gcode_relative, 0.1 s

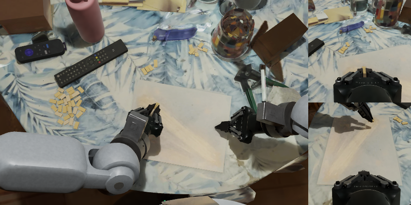R 282 -148 11, 16 56 -81, 96 -27 1, 0. L 355 10 39, 59 -36 -72, -52 -85 0, 9. Camera 98 47 1018, 26 -3 -96, -12 -99 0

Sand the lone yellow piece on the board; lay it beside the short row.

T2 G91 G1 X0.0 Y0.0 Z0.0 A0.0 B0.0 C0.0 S0.0
